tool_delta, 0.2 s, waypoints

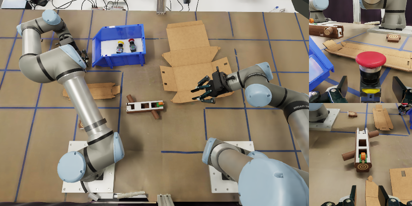R 203 785 300, -76 64 -7, -9 0 100, 36. L -428 927 520, 48 22 -85, -87 0 -50, 70. Camera 959, 1 95 31, 100 -1 0

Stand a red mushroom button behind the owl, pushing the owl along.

R500499500500501500501 L520500495500485500499
